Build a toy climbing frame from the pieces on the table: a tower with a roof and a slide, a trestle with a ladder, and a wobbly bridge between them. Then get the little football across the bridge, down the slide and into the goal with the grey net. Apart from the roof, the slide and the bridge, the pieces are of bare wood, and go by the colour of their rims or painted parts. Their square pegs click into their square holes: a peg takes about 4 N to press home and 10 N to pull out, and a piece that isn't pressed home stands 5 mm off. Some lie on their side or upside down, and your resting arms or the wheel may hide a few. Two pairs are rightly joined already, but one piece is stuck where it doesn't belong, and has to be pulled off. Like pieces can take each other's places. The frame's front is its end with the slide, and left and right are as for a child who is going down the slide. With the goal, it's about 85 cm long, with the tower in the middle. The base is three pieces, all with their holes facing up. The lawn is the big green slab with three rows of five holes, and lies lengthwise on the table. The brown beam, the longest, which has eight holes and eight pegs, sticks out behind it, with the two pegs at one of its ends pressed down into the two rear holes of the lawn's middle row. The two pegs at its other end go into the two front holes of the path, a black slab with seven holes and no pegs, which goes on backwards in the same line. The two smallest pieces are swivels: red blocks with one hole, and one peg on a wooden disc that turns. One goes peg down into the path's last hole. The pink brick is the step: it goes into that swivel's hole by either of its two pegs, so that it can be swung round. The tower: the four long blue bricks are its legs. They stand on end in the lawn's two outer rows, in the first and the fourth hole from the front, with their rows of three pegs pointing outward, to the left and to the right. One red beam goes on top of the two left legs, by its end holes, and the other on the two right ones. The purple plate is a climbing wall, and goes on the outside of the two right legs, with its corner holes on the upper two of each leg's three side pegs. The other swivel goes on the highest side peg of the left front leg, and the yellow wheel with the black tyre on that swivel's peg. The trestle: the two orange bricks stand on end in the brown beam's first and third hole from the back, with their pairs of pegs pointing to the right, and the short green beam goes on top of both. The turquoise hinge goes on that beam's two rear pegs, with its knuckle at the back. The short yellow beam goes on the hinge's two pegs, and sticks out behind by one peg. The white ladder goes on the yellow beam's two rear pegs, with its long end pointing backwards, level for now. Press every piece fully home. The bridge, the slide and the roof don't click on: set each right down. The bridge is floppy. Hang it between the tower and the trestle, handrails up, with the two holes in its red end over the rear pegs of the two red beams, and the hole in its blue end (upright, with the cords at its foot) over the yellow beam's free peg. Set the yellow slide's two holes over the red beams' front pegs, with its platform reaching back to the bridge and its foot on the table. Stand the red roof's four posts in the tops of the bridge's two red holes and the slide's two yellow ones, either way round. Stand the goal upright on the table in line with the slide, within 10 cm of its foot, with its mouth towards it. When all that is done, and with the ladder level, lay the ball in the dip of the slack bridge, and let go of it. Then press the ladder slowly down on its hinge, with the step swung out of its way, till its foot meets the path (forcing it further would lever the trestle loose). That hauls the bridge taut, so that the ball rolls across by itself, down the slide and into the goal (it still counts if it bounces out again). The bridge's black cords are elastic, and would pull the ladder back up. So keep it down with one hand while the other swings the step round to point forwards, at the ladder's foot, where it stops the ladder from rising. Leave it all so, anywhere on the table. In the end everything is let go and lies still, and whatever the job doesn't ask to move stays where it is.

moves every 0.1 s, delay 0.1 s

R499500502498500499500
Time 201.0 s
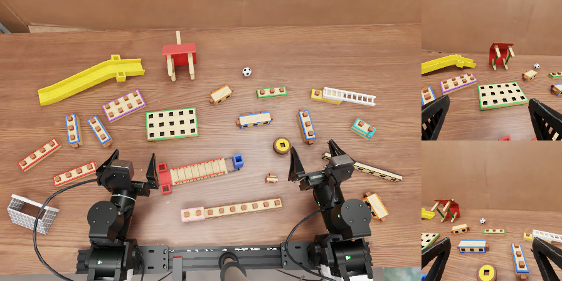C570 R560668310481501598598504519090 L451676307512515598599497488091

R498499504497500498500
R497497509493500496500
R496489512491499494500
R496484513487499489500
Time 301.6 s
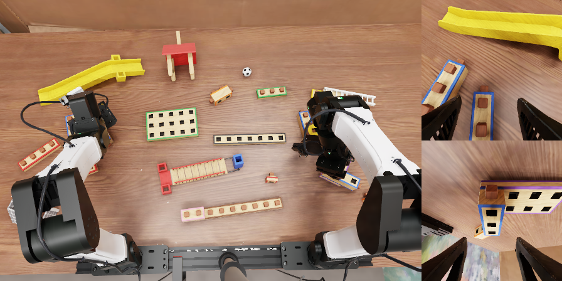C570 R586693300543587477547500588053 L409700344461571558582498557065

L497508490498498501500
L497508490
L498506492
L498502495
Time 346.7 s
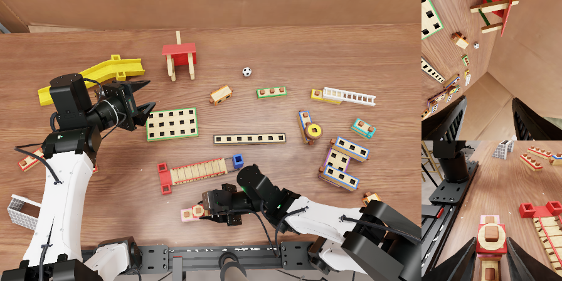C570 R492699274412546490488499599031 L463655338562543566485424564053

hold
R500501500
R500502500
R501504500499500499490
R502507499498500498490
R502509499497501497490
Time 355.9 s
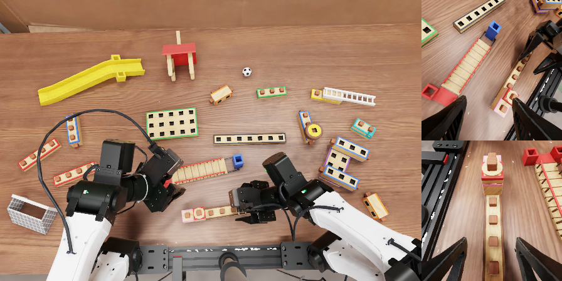C570 R516704276429570489487502599053 L478681287560578520559475423053

L501540460517543518500
L500540466513535514500
L501536478508522510500
L502533488505513506500
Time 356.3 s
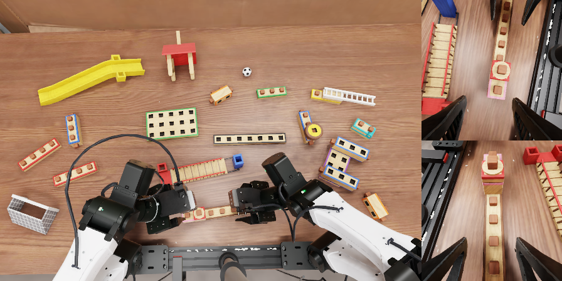C570 R516704276430570489487502599053 L480693274553585509522496402053

L502524494502506504500
L501518495500503503500
R499499501 L501511496
R499499501 L500508496
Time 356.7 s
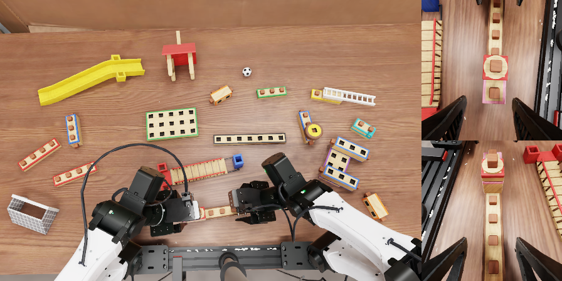C570 R516705276430571490486501599053 L481700273550586508514501401053

L500506496
L500505497
R499499501 L500505497
L500505497
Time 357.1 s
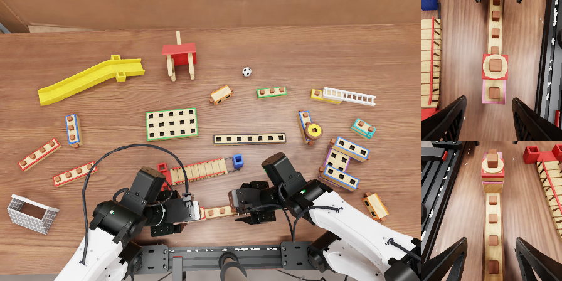C570 R516705276430571490486501599053 L481700272550586508514501401053

L500504497
L500503498
hold
hold
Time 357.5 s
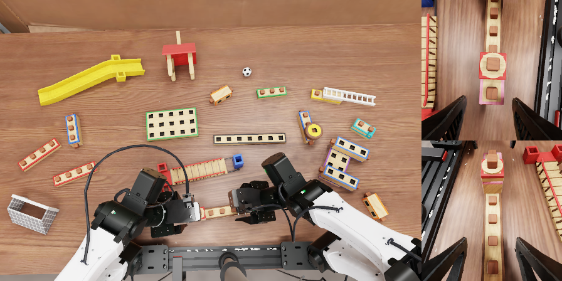C570 R516705276430571490486501599053 L481701272549587507513500401053

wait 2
R499501500 L501503499
R497504500 L502505499
R495511499500500500500 L504512499500499500500
R495518496 L506517499
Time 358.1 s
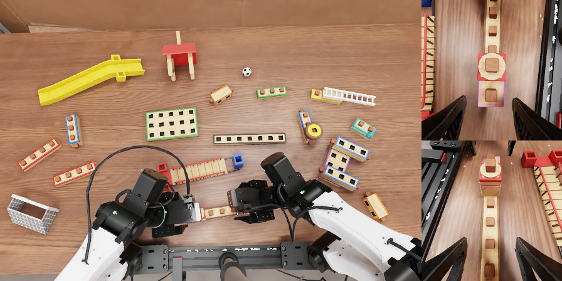C570 R514704277428569491485497599053 L482702272550586507513501401053

R497525492496502498500 L505521497
R500529490494502496500 L504521498498497501500
R502527490494503495500 L502517499498497501500
R503524490494503495500 L501514499
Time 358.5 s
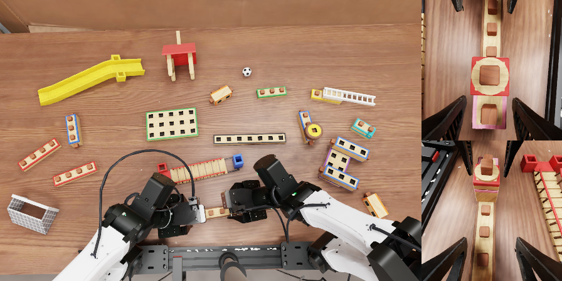C570 R510709277427568492484494598053 L484710272550586508514501401053

R504519491495503496500 L501509500
R506517492495503496500 L501506500
R507514493495503496460 L500503500500500500460
R508512493495502496460 L500501500500500500460
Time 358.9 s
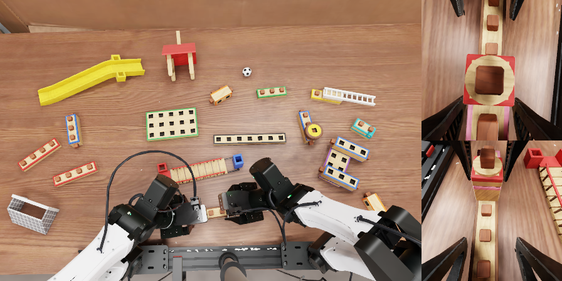C570 R509711277427568492484495599032 L485712272549587508515501401033

R508510494496502496468 L500500500500500500468
R508510494496502496470 L500499499500500500469
R508510494496502496470 L500499499500500500469
R508510494496502497470
